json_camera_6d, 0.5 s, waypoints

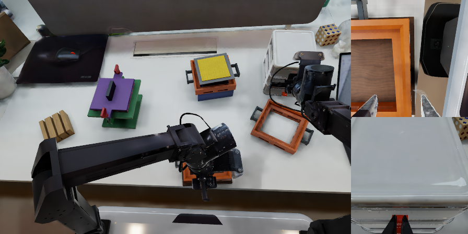R 382 -128 724, 20 -51 84, 98 9 -17, 7. L 88 160 653, 28 46 84, 3 87 -48, 37. Camera 742, -11 -48 -87
{"right": {"position": [0.382, -0.128, 0.724], "rotation": [-0.011, -0.855, -0.519, 0.980, 0.093, -0.174], "gripper": 0.007}, "left": {"position": [0.088, 0.160, 0.653], "rotation": [0.960, -0.157, -0.230, 0.027, 0.874, -0.485], "gripper": 0.037}}

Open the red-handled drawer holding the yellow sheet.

{"right": {"position": [0.379, -0.103, 0.715], "rotation": [-0.011, -0.860, -0.511, 0.980, 0.092, -0.175], "gripper": 0.000}, "left": {"position": [0.088, 0.160, 0.653], "rotation": [0.960, -0.157, -0.230, 0.027, 0.874, -0.485], "gripper": 0.038}}
